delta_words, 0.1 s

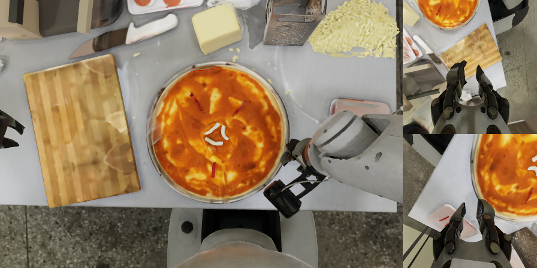R 124 763 -67, -19 96 -19, -70 0 71, 25. L -398 551 -4, 41 90 -15, -34 0 -94, 20. Camera 833, -11 99 -1, 99 11 0

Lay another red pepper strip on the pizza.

R right 34 up 2 away 3 cw 8 open 1 L right 0 tipaway 0 open 1
